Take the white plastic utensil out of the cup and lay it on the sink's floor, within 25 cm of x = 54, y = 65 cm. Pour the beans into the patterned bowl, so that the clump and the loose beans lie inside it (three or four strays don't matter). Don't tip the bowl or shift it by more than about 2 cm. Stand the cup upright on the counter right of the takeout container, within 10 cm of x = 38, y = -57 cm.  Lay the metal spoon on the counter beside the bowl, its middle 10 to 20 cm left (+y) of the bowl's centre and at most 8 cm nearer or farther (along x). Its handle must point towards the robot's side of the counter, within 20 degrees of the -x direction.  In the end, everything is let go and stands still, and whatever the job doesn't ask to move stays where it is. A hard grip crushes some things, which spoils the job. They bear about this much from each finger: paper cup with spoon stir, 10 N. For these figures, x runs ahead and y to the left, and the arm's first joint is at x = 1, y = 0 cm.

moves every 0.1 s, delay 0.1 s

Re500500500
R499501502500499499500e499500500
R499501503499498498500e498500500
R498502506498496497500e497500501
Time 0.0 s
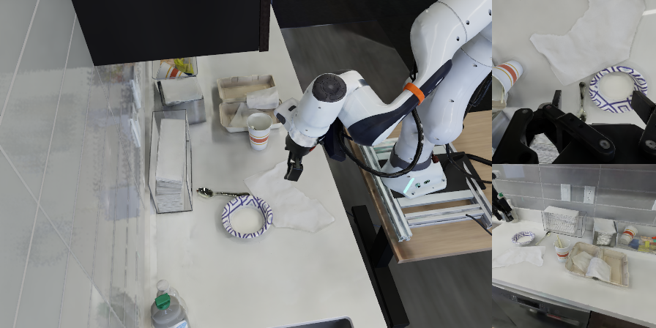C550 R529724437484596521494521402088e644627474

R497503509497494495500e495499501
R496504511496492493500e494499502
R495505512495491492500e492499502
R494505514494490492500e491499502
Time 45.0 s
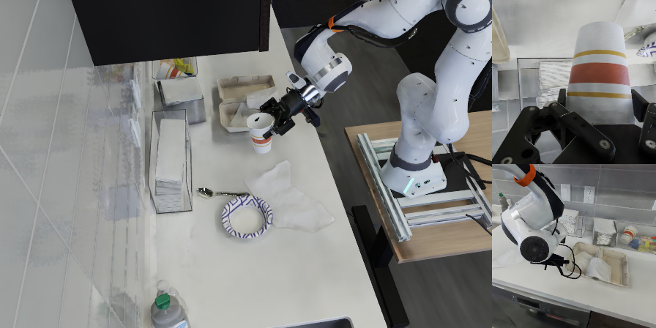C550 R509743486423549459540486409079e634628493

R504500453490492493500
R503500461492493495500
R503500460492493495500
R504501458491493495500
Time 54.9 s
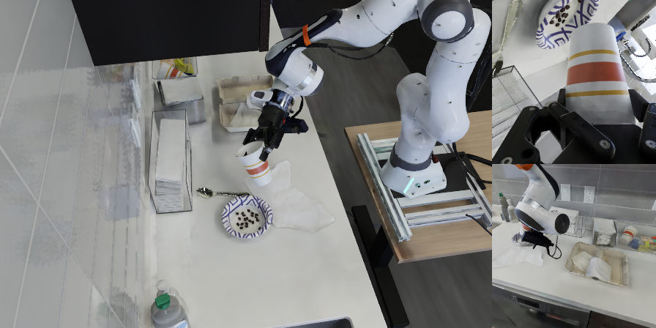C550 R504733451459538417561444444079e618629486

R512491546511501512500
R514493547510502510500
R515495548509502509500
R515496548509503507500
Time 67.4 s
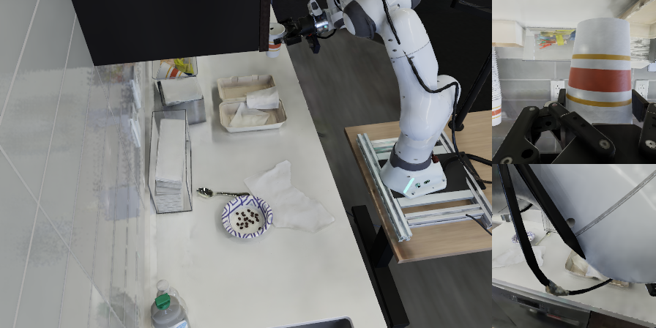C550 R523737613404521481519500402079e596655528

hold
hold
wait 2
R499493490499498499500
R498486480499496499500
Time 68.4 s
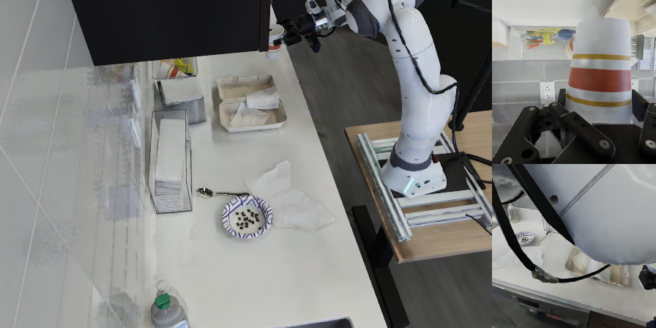C550 R521732603407524473527497404079e597650523

R497485464497495500500
R497489462497495499500
R495491456496494498500
R495492466497496499500
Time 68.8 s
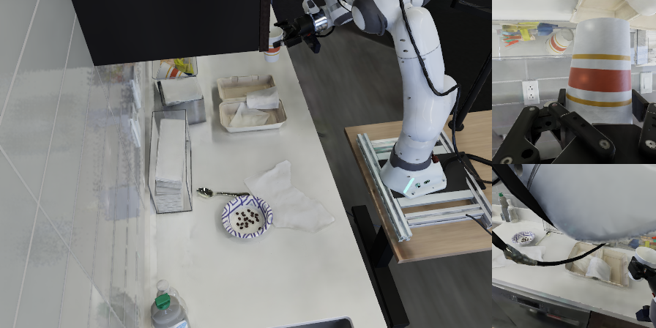C550 R520729591409524466533493406079e600646518

R494493464498496499500
R494494463498495498500
R493496457497494498500
R494496466498496498500
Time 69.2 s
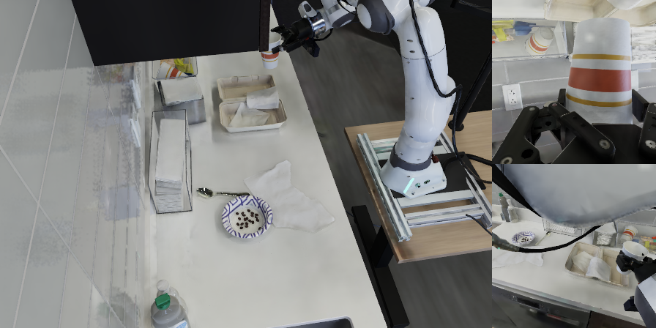C550 R518728580412524459539490409079e602642513

R493496465498496498500
R493495462498496498500
R492495457497495498500
R493495466498496499500
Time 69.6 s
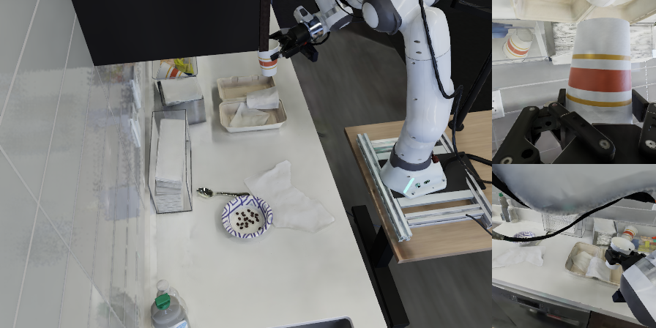C550 R515728568415525453544486411079e603639509

R493495464498496499500
R493495462498496499500
R493496457497495498500
R494495466498496499500
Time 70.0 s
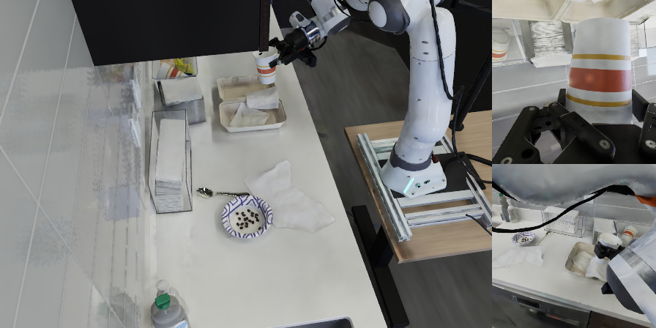C550 R513728556418525448549483415079e606637506

R495495464498496498500
R496496463498495498500
R496496457498494498500
R496496466498496499500
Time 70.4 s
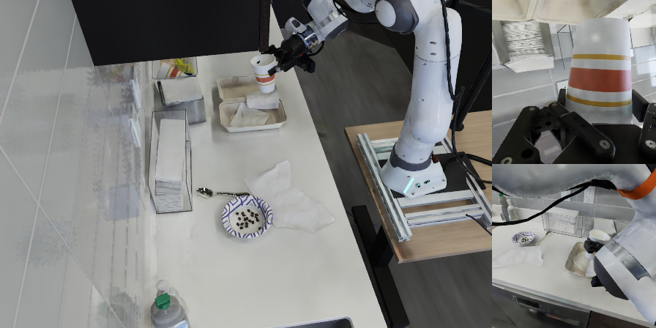C550 R512728544423525442555479419079e608635503

R497496465498496499500
R499496463498496498500
R500497458498495498500
R499496467498496498500
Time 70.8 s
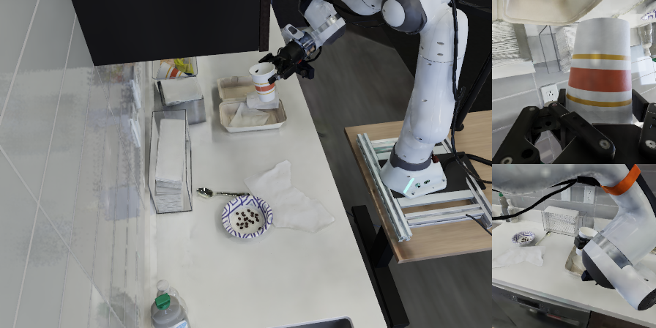C550 R512728532427525436559476423079e611633500

R499496465498496498500
R499496463498496498500
R500497458498495498500
R500497466498496499500
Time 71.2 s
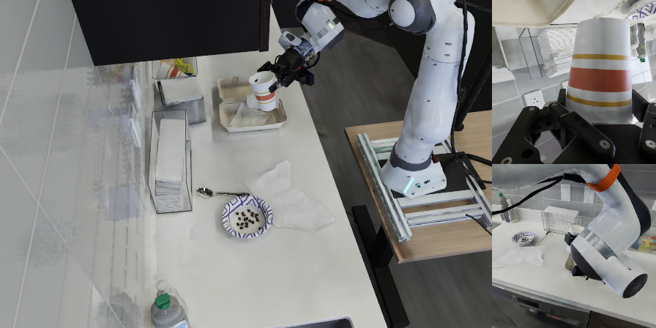C550 R512728520432524431563473428079e614632498

R500497465498496498500
R500497464498495498500
R499497459498495498500
R499497467498496498500
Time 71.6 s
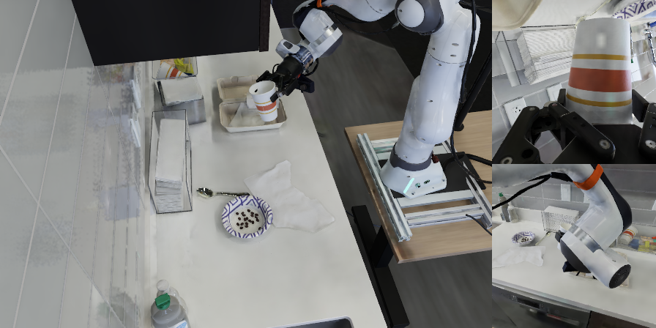C550 R512728508437523426567470433079e616631496

R498497466498496498500
R499497464498496498500
R498497459498495498500
R498497468498496499500
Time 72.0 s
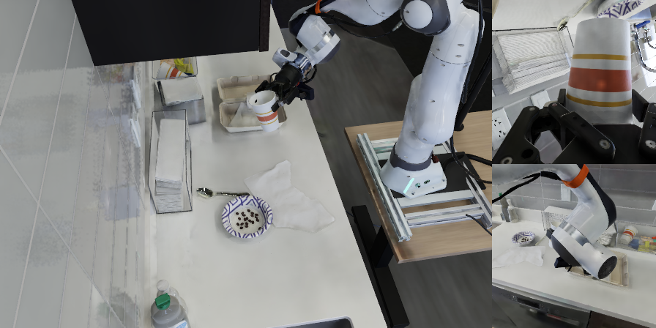C550 R513729496442523421571466438079e617630494

R497496466498496499500
R496496465497497498500
R496496460497496498500
R495496468497498499500
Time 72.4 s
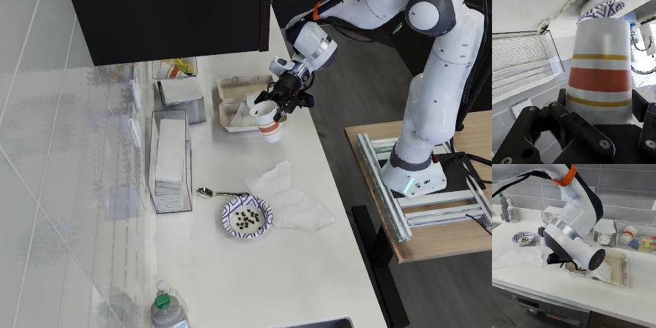C550 R514729484449522417575463445079e618630492

R494496467497498498500
R493497466496499498500
R493497460495498497500
R492497469496499498500
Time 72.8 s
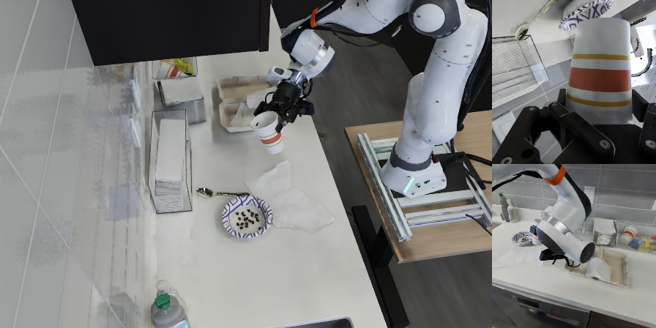C550 R515730472456521413577460451079e617629490

R493499467496499496500
R493500466495500494500
R493502460494500492500
R493501469495500494500
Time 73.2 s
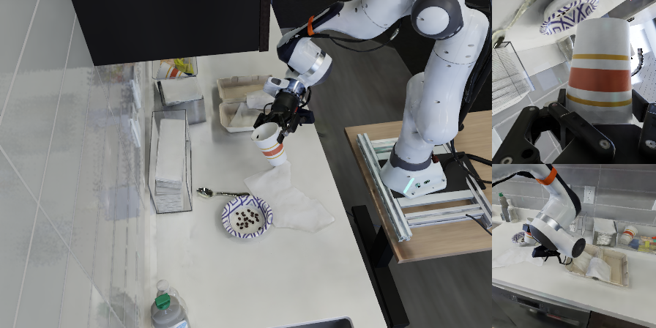C550 R516731460461520410577454456079e617629489

R493503468494500492500
R493505467494500490500
R494508462493500488500
R492508470494501490500
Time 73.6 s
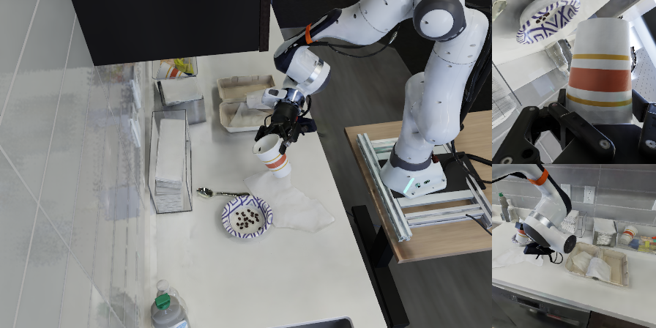C550 R518732449467519408574445462079e615630487

R492510467494501489500
R492511466493501488500
R493513460492500486500
R492511469494500489500
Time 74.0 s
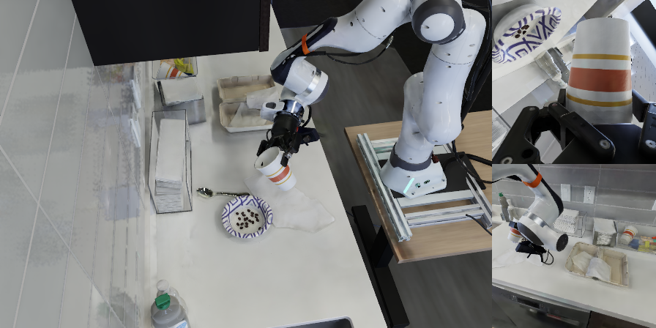C550 R519734438472518406568435468079e612630484

R492511467494500489500
R491511465493500488500
R490511460492500486500
R488508469493500489500
